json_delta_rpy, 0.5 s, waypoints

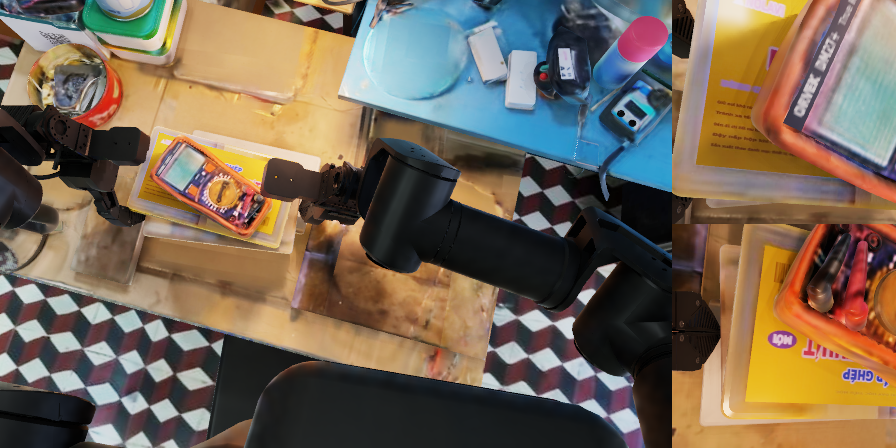R 326 115 69, 0 36 -93, 100 1 1, 0. L 318 395 60, 0 -24 -97, -100 -4 1, 92. Camera 153 40 921, 18 3 -98, 16 -99 0

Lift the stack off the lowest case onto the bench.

{"right": {"position": {"x": -33.8, "y": 31.8, "z": 17.1}, "rotation": {"roll": 3.5, "pitch": -0.1, "yaw": 0.5}}, "left": {"position": {"x": -26.0, "y": -4.0, "z": 5.4}, "rotation": {"roll": -1.0, "pitch": -0.6, "yaw": -1.9}, "grip": 0.84}}
